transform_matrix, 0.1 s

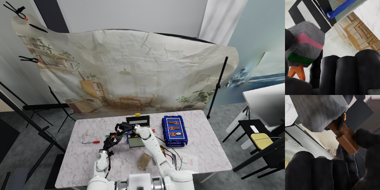R 436 171 361, -58 82 -2, -82 -58 1, 11, tips -8 -147 192, 0 -157 183, -30 -137 94, -13 -136 82, 2 -128 80. L 427 176 265, 26 -97 -1, 96 26 -12, 43, tips -41 139 190, -29 184 186, -29 139 86, -18 136 76, 1 131 70. Camera -122 -17 1337, 70 -4 -71, -8 -100 -2
right matrix: -0.001 -0.817 -0.577 0.436 -0.021 -0.576 0.817 0.171 -1.000 0.013 -0.017 0.361; gripper: 0.011; thumb: -0.008 -0.147 0.192; index: 0.000 -0.157 0.183; middle: -0.030 -0.137 0.094; ring: -0.013 -0.136 0.082; little: 0.002 -0.128 0.080
left matrix: -0.119 0.958 0.261 0.427 -0.024 0.260 -0.965 0.176 -0.993 -0.121 -0.008 0.265; gripper: 0.043; thumb: -0.041 0.139 0.190; index: -0.029 0.184 0.186; middle: -0.029 0.139 0.086; ring: -0.018 0.136 0.076; little: 0.001 0.131 0.070

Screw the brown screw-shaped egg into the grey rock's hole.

right matrix: -0.001 -0.818 -0.575 0.438 -0.023 -0.575 0.818 0.170 -1.000 0.014 -0.018 0.360; gripper: 0.000
left matrix: -0.121 0.959 0.258 0.427 -0.019 0.257 -0.966 0.178 -0.992 -0.122 -0.013 0.266; gripper: 0.021; thumb: -0.041 0.140 0.190; index: -0.030 0.185 0.186
